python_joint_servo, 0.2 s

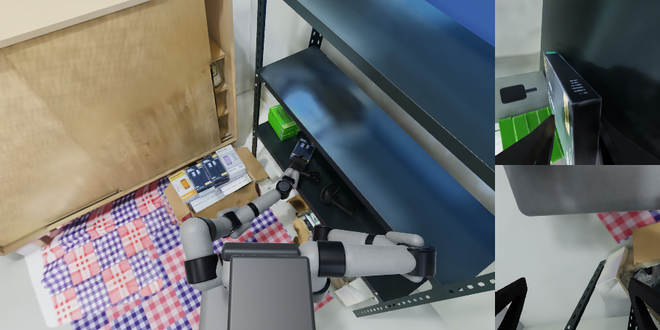R joints -78 83 -118 -141 9 54 -50, 77 -225 441, -43 -1 -90, 89 -15 -43, 89. L joints -16 -16 -50 -64 -79 24 -22, 576 -209 430, 79 -39 -47, -41 21 -88, 35. Camera -174 29 1640, 51 1 -86, 3 -100 1
right.servo_j([-1.363, 1.457, -2.062, -2.467, 0.150, 0.936, -0.881])
right.gripper.move(0.089)
left.servo_j([-0.283, -0.282, -0.873, -1.116, -1.383, 0.423, -0.384])
left.gripper.move(0.035)

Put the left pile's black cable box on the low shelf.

left.servo_j([-0.256, -0.182, -0.945, -1.286, -1.369, 0.487, -0.441])
left.gripper.move(0.037)
